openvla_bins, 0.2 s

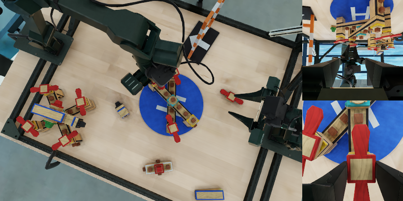R 8 -75 654, 19 34 92, -73 68 -10, 31. L 244 13 569, -81 -25 53, -38 92 -14, 49. Camera 766, -1 -15 -99

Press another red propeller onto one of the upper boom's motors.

128 129 129 128 128 128 64 128 128 128 128 128 128 157
